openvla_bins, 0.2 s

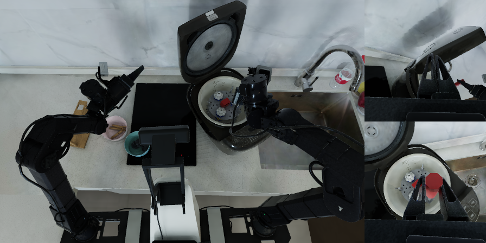R 219 -104 670, 15 -51 85, 98 19 -6, 20. L -147 -184 719, 65 -73 21, 35 4 -94, 0. Camera 1116, -1 -39 -92

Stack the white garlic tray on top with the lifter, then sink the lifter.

141 128 119 121 124 135 0 142 121 123 133 132 127 0
